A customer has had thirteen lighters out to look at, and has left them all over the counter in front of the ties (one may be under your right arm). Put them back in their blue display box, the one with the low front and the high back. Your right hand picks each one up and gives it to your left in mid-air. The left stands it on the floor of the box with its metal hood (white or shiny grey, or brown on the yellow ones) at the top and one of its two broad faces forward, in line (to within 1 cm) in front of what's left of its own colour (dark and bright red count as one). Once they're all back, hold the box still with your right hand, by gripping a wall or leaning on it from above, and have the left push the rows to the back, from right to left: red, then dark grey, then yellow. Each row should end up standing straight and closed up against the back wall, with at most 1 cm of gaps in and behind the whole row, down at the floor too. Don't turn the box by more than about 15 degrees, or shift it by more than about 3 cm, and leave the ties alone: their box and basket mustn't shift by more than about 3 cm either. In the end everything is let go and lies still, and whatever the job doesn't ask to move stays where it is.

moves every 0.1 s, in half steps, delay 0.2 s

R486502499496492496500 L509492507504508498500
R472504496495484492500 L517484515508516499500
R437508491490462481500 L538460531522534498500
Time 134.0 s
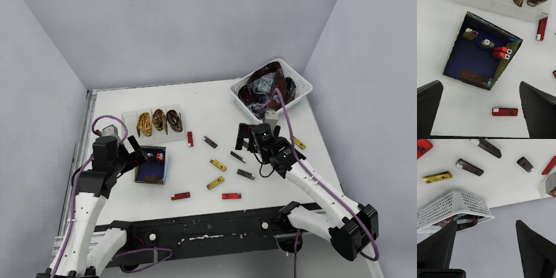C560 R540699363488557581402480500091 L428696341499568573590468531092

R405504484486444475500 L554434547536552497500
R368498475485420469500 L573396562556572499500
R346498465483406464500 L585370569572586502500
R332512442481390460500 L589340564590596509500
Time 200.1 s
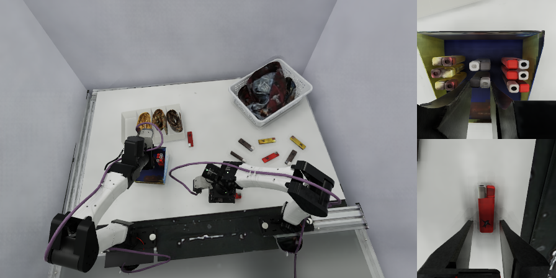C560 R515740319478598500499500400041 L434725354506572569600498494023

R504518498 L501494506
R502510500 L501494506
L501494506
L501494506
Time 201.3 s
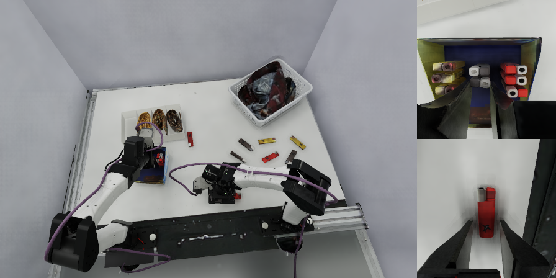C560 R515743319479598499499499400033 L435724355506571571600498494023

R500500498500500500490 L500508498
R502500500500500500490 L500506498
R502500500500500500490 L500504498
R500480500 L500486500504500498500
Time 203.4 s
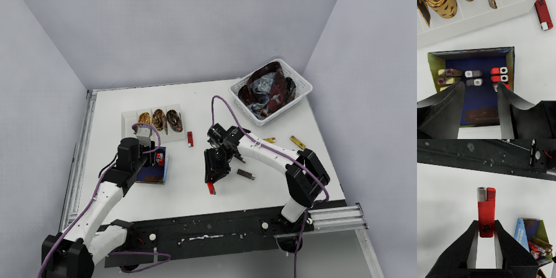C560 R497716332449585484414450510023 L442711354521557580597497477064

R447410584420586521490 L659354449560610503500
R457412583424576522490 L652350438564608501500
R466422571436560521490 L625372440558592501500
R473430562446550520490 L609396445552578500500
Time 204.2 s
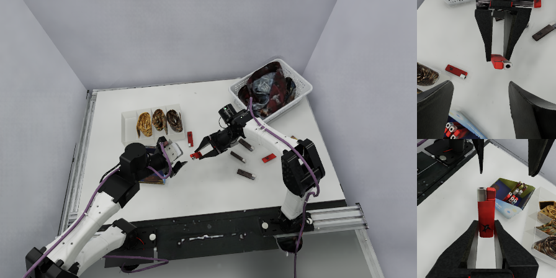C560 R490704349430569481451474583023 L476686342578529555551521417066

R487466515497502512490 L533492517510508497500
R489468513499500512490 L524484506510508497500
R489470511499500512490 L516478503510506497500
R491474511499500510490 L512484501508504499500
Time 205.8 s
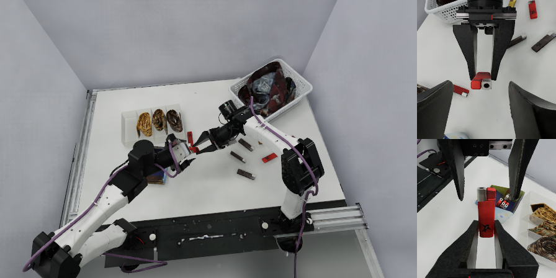C560 R488699352426564480455474585023 L481687346581525553547525415066

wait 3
L500498500500500500460
L500498500500500500460
L500498500500500500460
L500498500500500500484
L498500500500498500489
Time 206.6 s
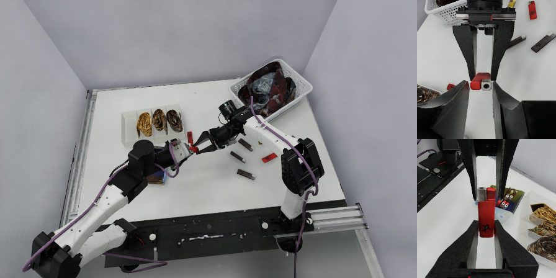C560 R488699352426564480455474586023 L481687346581525552547525415024

L498500502500498500490
L498500502500498500491
L498500502500498500491
R500502498500500500519
R500502498500500500519
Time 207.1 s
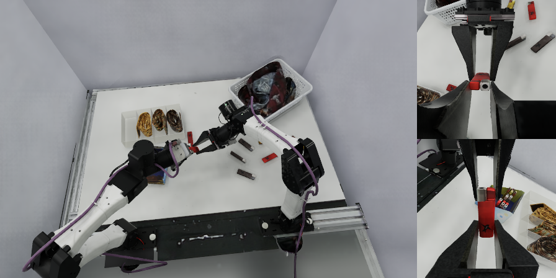C560 R488699352426564480455474586023 L482686346581525552547525415023

R500502498500500500516
hold
hold
hold
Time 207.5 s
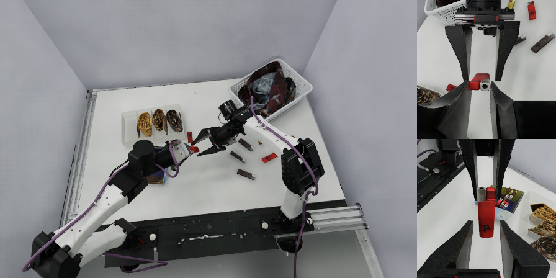C560 R488699352426564480455474586041 L482686346581525552547525415023

hold
R510494503
R520488506
R534478507504498498500 L498500500496498502490
R546470504506494499500 L494502501494496501490
R545478492522482496500 L475512512480480502490
R542492477537472495500 L456526518466464503490
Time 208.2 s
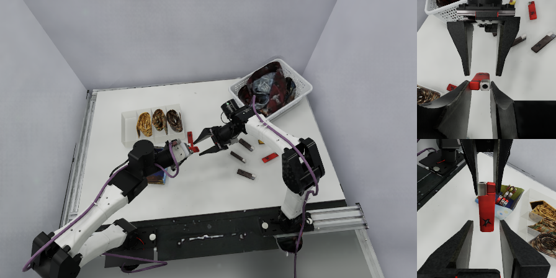C560 R492699354426565481455474586041 L481686346581525553547525416023

R543518461555456491500 L426540524446440503490
R548534456569444488500 L399552528433422504490
R558550451582428483500 L372558521425404506490
R571570448588418477500 L355566510421392507490
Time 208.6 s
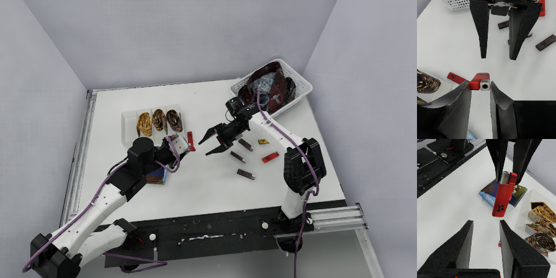C560 R497700353430570484443460572041 L475686348570534563563513423023

R583580447593404472500 L350570491427392510490
R592584452595392468500 L349570479433392510490
R601578464593384466500 L368578475447408512490
R608572477589378463500 L388580475457422512490
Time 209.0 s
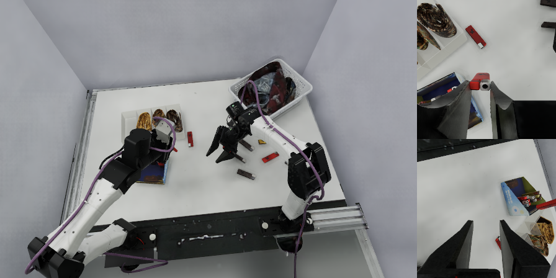C560 R506710347444582491419447524041 L458689351535556575591497459023

R611564487582376461500 L423576482471448510490
R613556493574376458500 L449568488481466506490
R604542501564382457500 L469556489486480505490
R598534504554388458500 L477550490488486505490
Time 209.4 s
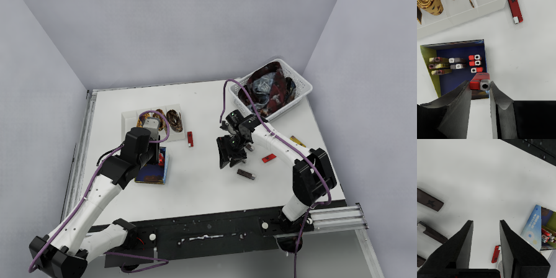C560 R519719344461592500416464459041 L447695349512567574599496487022

R582534509543404463500 L482536495492490503490
R569540510533418467500 L482534495492492503490
R550548506522442476500 L485534493492492503490
R529550508517460483500 L485532493492492503490
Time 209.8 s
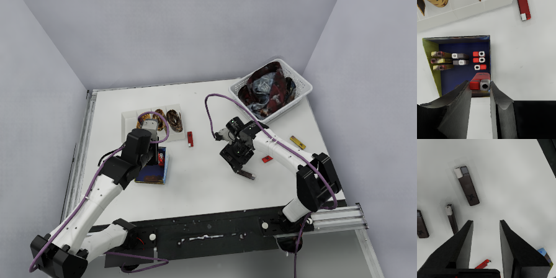C560 R530725345476597505441490420041 L446697348510568573599497490022

R515542507513474491500 L488528495492494503490
R505534506510484495500 L492516497496496502490
R501520506506490499500 L494508500
R500514502504494498500 L498504498
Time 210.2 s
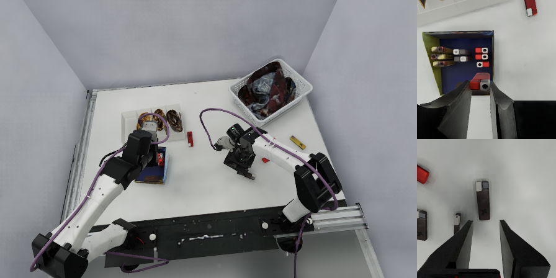C560 R534731345481598507454498411041 L445701348507570571600498493022

R502510498502494498500
R504510496
R505510492
R505510492
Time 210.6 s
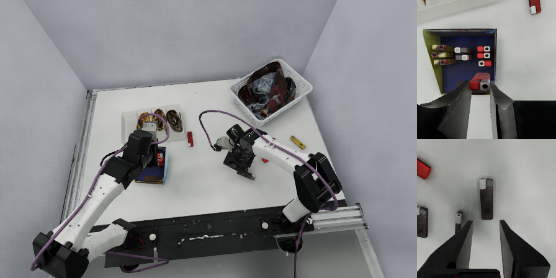C560 R533732346480597509455499411041 L444702348506571570600498494022

R505508492
R502504496
hold
hold
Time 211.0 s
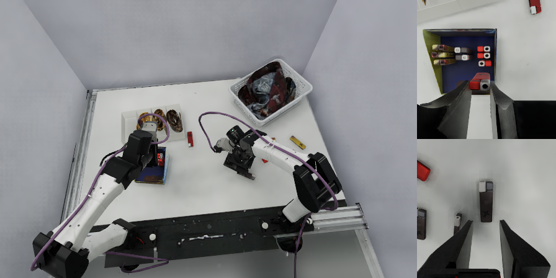C560 R534733345481598509456499410041 L444702348506571570600498494022

hold
hold
R500506500 L502512502
R500514500 L503530506
R500528500 L503560508
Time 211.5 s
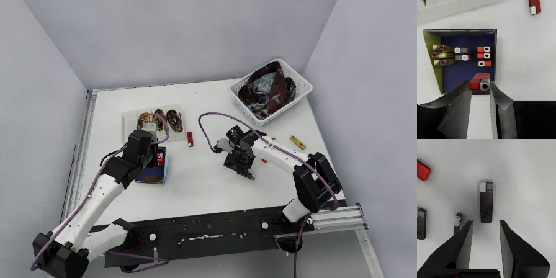C560 R534733346481598509457500410041 L444702348506571571600498494022

R498538502 L505580510
R498546502 L505590512
R496546504 L505590514
R496538506 L507568517506500499490
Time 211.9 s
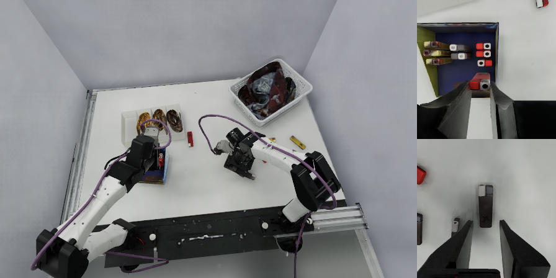C560 R534738345482598508457499410041 L444714347505572569600499494022

R493528507 L506546519508500499490
R493514507 L508520521508500497490
R495506508 L506510521508500497490
R498502504 L505506514
